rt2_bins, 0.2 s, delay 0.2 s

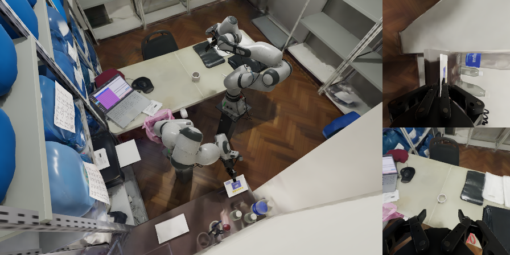R 344 -373 389, 47 1 -88, 2 -100 -1, 89. L -477 194 53, -77 29 -57, -54 19 82, 7. Camera -511 654 1440, 35 -34 -87, -69 -72 0

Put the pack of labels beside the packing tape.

0 128 128 128 128 128 128 0 130 127 147 128 128 128 255
